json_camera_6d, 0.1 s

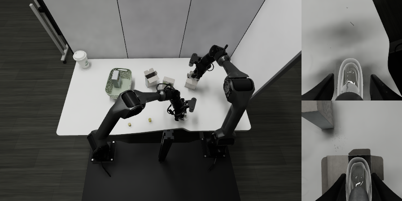R 272 -164 991, -32 32 89, 41 -81 43, 28. L 200 91 962, 42 57 70, -34 82 -46, 43. Camera 934, -1 -48 -88
{"right": {"position": [0.272, -0.164, 0.991], "rotation": [-0.856, -0.500, -0.129, 0.407, -0.806, 0.429], "gripper": 0.028}, "left": {"position": [0.200, 0.091, 0.962], "rotation": [0.839, 0.043, -0.542, -0.340, 0.820, -0.461], "gripper": 0.043}}

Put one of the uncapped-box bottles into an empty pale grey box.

{"right": {"position": [0.272, -0.161, 0.998], "rotation": [-0.855, -0.503, -0.125, 0.411, -0.804, 0.430], "gripper": 0.019}, "left": {"position": [0.201, 0.089, 0.962], "rotation": [0.837, 0.038, -0.546, -0.334, 0.825, -0.455], "gripper": 0.042}}
